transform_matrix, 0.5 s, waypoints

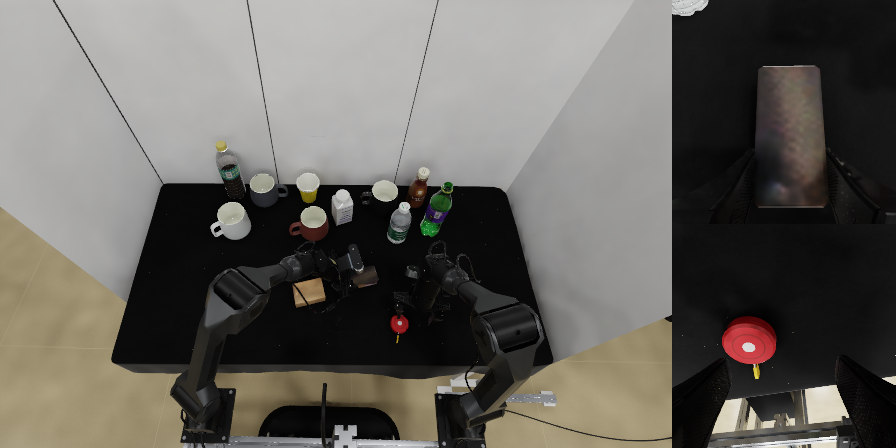R 230 -208 61, -25 5 -97, -19 -98 0, 78. L 349 -35 28, 17 -51 -84, -96 -29 -2, 49. Camera -98 15 1064, 52 0 -85, 3 -100 2
right matrix: 0.950 -0.193 -0.247 0.230 -0.187 -0.981 0.047 -0.208 -0.251 0.001 -0.968 0.061; gripper: 0.078
left matrix: 0.231 -0.958 0.169 0.349 -0.810 -0.286 -0.511 -0.035 0.538 -0.019 -0.843 0.028; gripper: 0.049

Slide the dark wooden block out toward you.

right matrix: 0.921 -0.207 -0.329 0.231 -0.200 -0.978 0.055 -0.193 -0.333 0.015 -0.943 0.058
left matrix: 0.094 -0.994 0.049 0.336 -0.844 -0.105 -0.526 -0.031 0.528 0.008 -0.849 0.023; gripper: 0.043
